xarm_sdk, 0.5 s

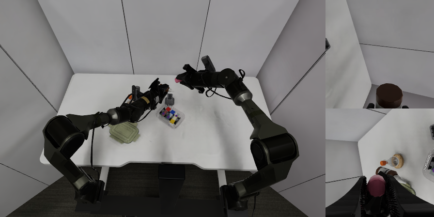R 390 -64 313, 48 69 -54, -15 -54 -83, 20. L 395 6 240, 79 -55 -28, 25 -12 96, 26. Camera -162 -14 910, 56 3 -83, 5 -100 0
right.set_servo_cartesian([390.2, -64.0, 313.1, -123.2, -9.2, -28.6])
right.set_gripper_position(172)
left.set_servo_cartesian([395.1, 5.7, 240.4, 106.0, 2.6, 55.9])
left.set_gripper_position(218)

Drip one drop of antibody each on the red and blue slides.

right.set_servo_cartesian([388.6, -53.6, 317.1, -121.8, -8.4, -27.8])
right.set_gripper_position(67)
left.set_servo_cartesian([393.4, 12.7, 259.1, 106.6, 23.4, 63.8])
left.set_gripper_position(106)
